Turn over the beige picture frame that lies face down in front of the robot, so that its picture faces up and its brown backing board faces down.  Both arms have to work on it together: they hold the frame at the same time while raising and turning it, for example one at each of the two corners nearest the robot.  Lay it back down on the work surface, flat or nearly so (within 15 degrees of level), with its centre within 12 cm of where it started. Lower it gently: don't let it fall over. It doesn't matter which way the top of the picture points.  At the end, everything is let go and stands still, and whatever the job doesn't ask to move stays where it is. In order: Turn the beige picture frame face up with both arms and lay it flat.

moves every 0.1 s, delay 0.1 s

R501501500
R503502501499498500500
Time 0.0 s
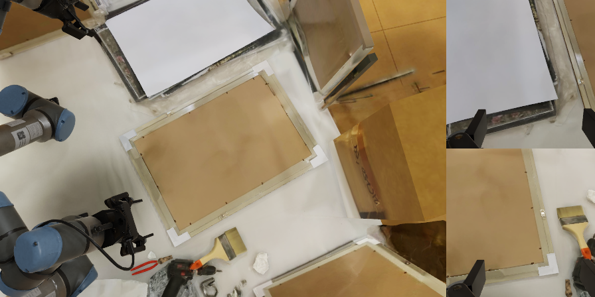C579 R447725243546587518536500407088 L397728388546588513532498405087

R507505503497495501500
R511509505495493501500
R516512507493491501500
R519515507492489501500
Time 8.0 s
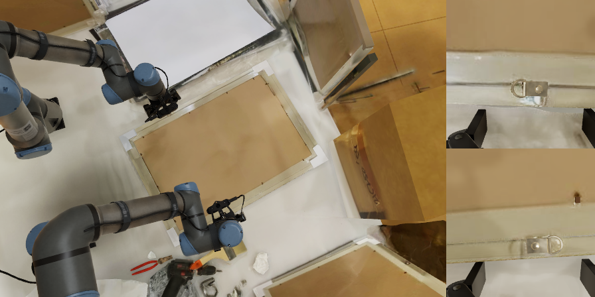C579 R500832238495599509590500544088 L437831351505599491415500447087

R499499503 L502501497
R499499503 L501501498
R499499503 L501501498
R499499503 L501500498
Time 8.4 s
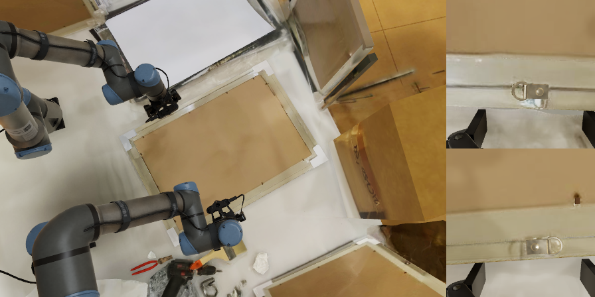C579 R500832238495599509590500544087 L438831351505599491415500447087

R499499503 L501500498
R499499503 L501500498
R499499503 L501500498
R499499503 L501500498
R499499503 L501500498
R499498503501499502500 L501499497498500500500
R499497503503499503500 L501498497496500499500
R499496504505500505500 L501497496493500499500
R499496504507500506500 L502496496491500498500
R498494504507500509500 L502494496488500499500
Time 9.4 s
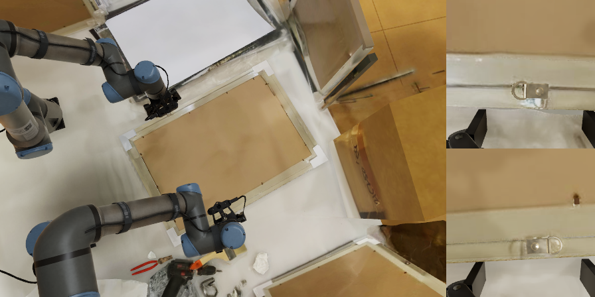C579 R499831238491599512589502545087 L437831351506599486415497447087

R498493505508500511500 L502493496486500498500
R498493505507500513500 L502492496486500500500
R498493505507499513500 L502492495486501500500
R498493505506499513500 L502492495486501502500
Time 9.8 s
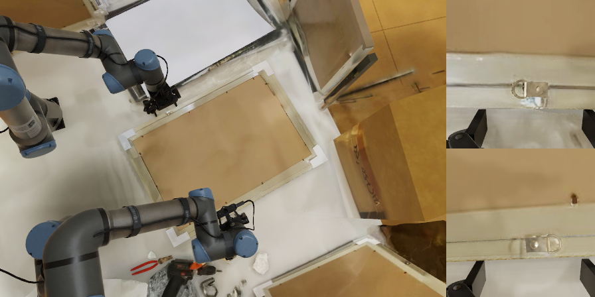C579 R499829238478595521588511545087 L437829350506595470415489448087

R497493505506499513500 L502493495485501502500
R497493505505498513500 L502493495486502503500
R497492505505498513500 L502493494486502503500
R497492505505497513500 L502493494486503503500
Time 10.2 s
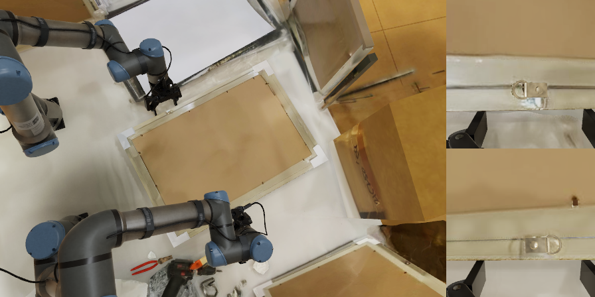C579 R498827239462589526585522548087 L438827349502589454415478453087

R497492505506498513500 L502493494486502502500
R497492506507497512500 L503492494486503500500
R497491506508496511500 L503491494487504499500
R497489506508496511500 L503489495486504499500
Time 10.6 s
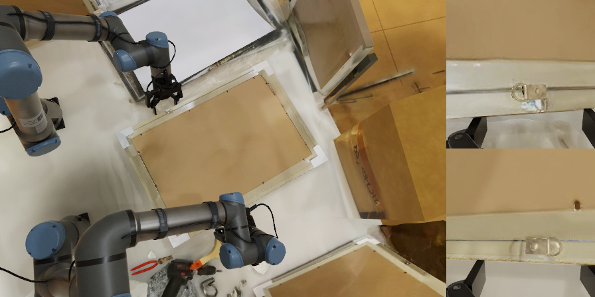C579 R497825240448580530579532553088 L438824347499580440414468460087

R498487505507497512500 L502488496486503500500
R499485504505499514500 L501486497486502503500
R500484503503499515500 L501486497486501505500
R499483503501502516500 L503483498486498508500
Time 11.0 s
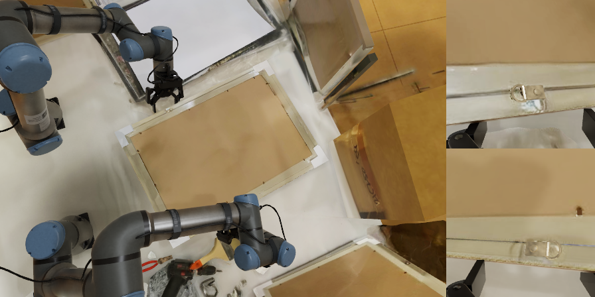C579 R496820241435568534571539558088 L438820346495568427413461470088

R498482504500505516500 L504483498486496509500
R496481506497509516500 L507481500488494512500
R496481507495511517500 L508482500489493514500
R495481508493513516500 L510482502490492515500
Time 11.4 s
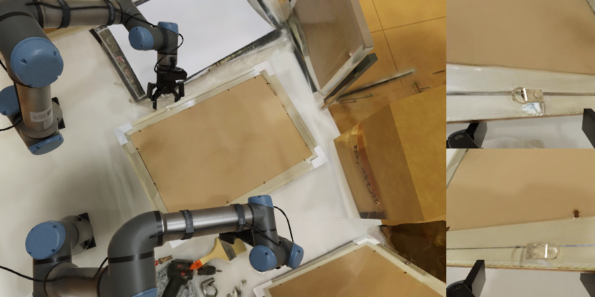C579 R495814242425554538565554553088 L440814346491554416421445473087

R495481508492514516500 L510483502491492514500
R495482508492515513500 L511484504493493512500
R497483509492516512500 L512485504494493511500
R497486509492517510500 L512488504495493509500
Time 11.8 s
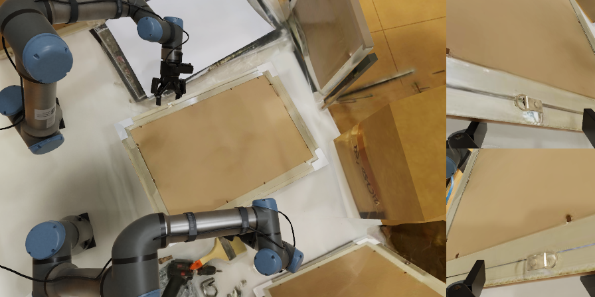C579 R493808245423544547561571535088 L443808347491543410434430473087

R498486510491518510500 L512489504495492509500
R499487509492518509494 L512490505496492508494
R500487510492518509494 L513490506496492508494
R500488508493518509492 L512490506496493508491
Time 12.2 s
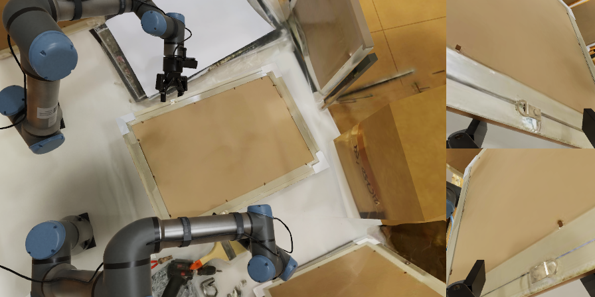C579 R492804248430540559557581513085 L447804349495537407445422471085

R500488509493519510500 L513490505495493509500
R501488508494518511494 L513490505494493510494
R502488508494518512500 L513491505494493511500
R504489507494517513492 L512491505494494511493
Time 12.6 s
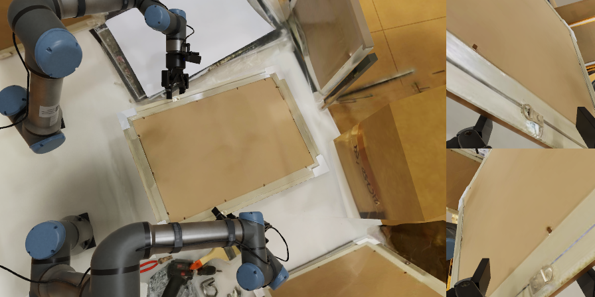C579 R493801251440537571547588493078 L452800351499531405457414472077

R504490507494517513500 L512492505494494511495
R505490506495516513491 L512492506493494511491
R504491505496516513495 L512493505493493511495
R504491504497516514490 L511493505493494512490
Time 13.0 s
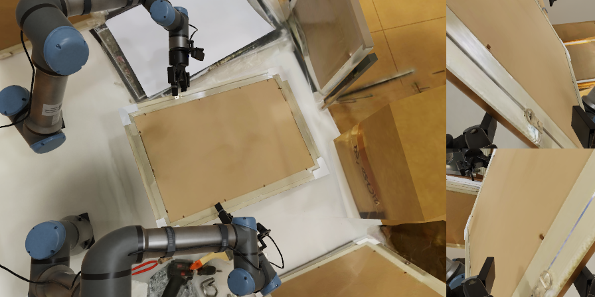C579 R494798253450533580528594479070 L456797353503523403471407477069

R504492504497516515494 L511493505493494512494
R505491503498516515488 L512492507492494514487
R505490502499516514492 L513492507491494515492
R505489501501516513486 L513491507491494517485
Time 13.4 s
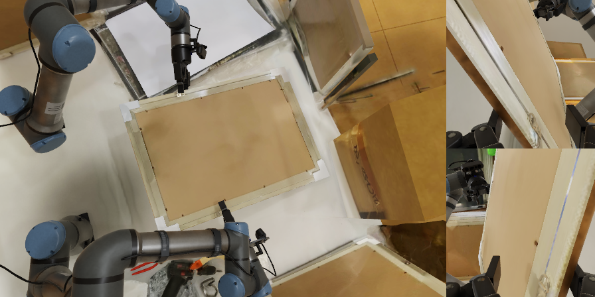C579 R496796255462528588505596472059 L460795355507515401488402484058

R505488501502515512492 L513490506490494518492
R506488501503514512485 L510489505490493519485
R506487501503513511492 L509489504490493519492
R507486500503512511484 L507488503490493519485
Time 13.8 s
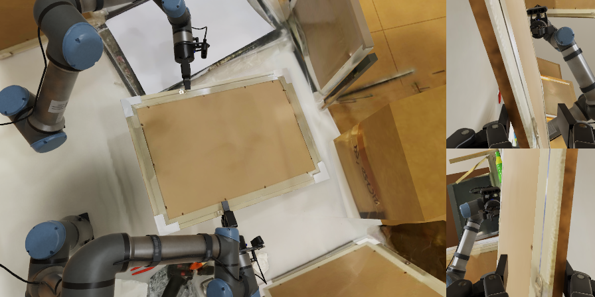C579 R497793255475520595484596475044 L464791357513505401511401497043

R507485500504511511491 L508487503490494519491
R508476501506510513460 L508480505491496518461
R508469503507509515468 L509473507493498517468
R506475502505505510469 L506479505496499510468
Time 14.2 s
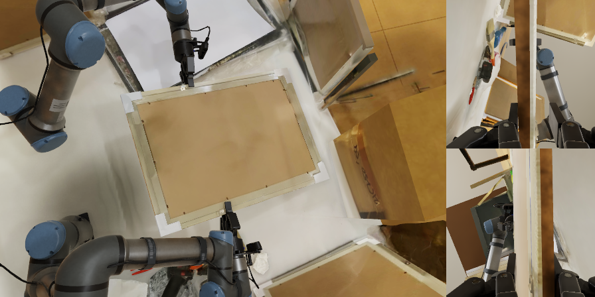C579 R500787255486512598466593484024 L467785359520497402534406510025

R503487501502502503483 L503491502498500504481
R501497500500500499483 L500499500500500500483
R500499500500500499483 L500499500500500500483
R500498500 L499499500500500500483
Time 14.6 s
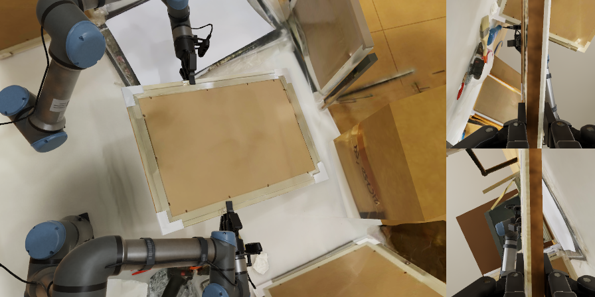C579 R501782256489508599460591488017 L468782359520496402539409512017

R500498500 L500498500
R501498500
R501498500
hold
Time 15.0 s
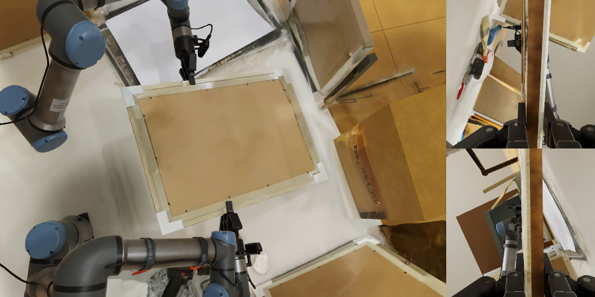C579 R501782255489508599461591488017 L468782359520496402539409512017

hold
R499491503499501502490 L501491503499501502490
R498483505498501504490 L502483507499501504490
R491471511497503508490 L501472514498503508490
R486464515497504509490 L499466519497504510490
R479460518497505511490 L495456526496506512490
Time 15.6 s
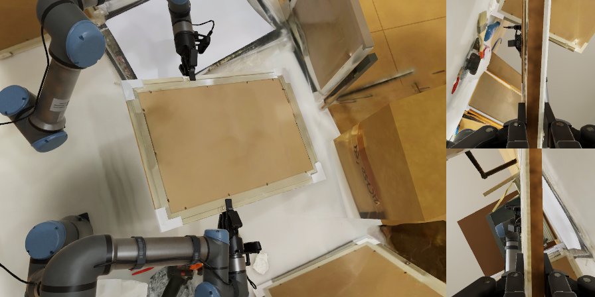C579 R499776258490510599455588487017 L468775362519495402545412513017

R482469514498504508490 L496472517497504508490
R481470513498504508490 L494469520498504509490
R484476510499503506490 L497482512499502506490
R476463512498504510490 L492467515498504510490
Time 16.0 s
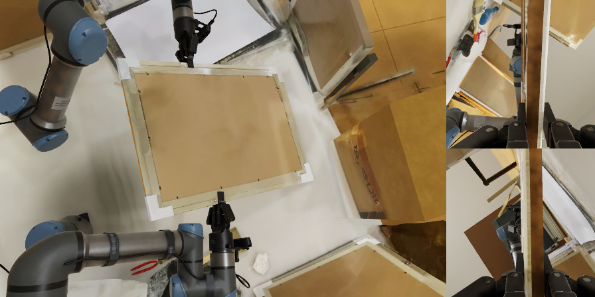C579 R493765263495512599445582487017 L467763369514494401556418513017

R471456510497504513490 L488463513497504512490
R467443503496504517490 L481446506496504517490
R470441494496502518490 L478443495496502519490
R473439487496501518490 L475440487496501519490
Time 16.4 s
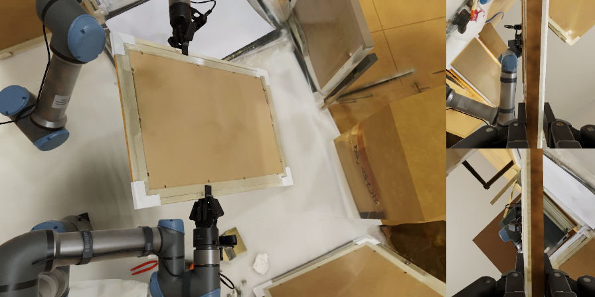C579 R483749266497515599430570487017 L462749373511491401569429514017

R474438487496500518490 L474440486496500519490
R474439486496500519490 L474441485496500520490
R473439485496500520490 L474441485496500521490
R474446485496501521490 L477447485496501522490
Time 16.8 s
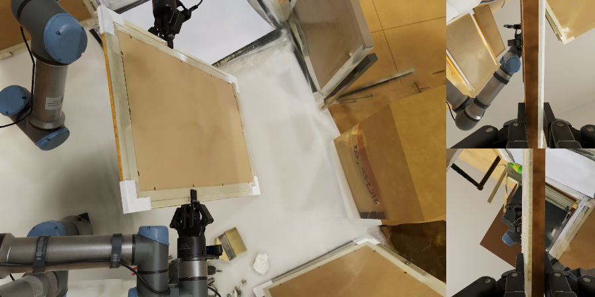C579 R473727260493519598415550484017 L453727368513489401585450517017

R476452485496501521490 L478453485496501522490
R480465485496501521490 L481465485496501522490
R484472485496500521490 L483473485496500522490
R491484486496499521490 L488484486496499521490
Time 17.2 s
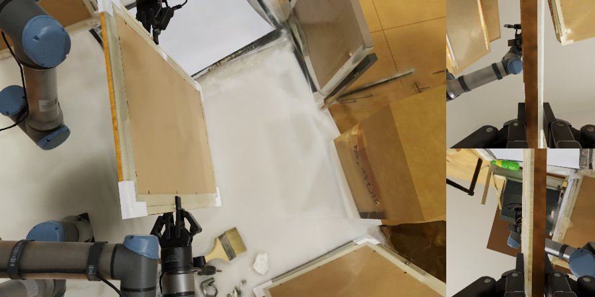C579 R465711255488522597404524483017 L446712362515488402595476518017

R497490487496499521490 L491490486496499521490
R500496491497499514490 L495495490498499514490
R505499492497498514490 L497498491498498514490
R510501493497497515490 L500501491497497516490
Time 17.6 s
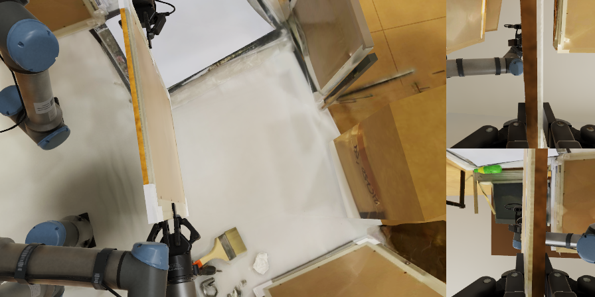C579 R463708251481523596402500481017 L443709358519487403598499519017

R510501494498498514490 L500502492497498515490
R510504497498499510490 L502503496498498511490
R511506499498499509490 L504505498498499508490
R514508499497498511490 L506507497497498511490
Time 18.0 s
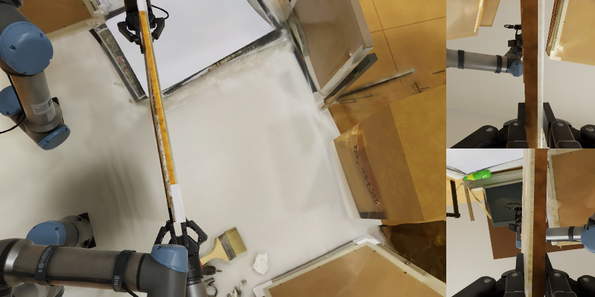C579 R467709249475522594404484479017 L444710356524488404596516522017

R513508499497498511490 L506508497497498511490
R508505499498498507490 L504506498498499508490
R508506500499499505490 L504506500499499505490
R508508501499499505490 L505507501499499505490
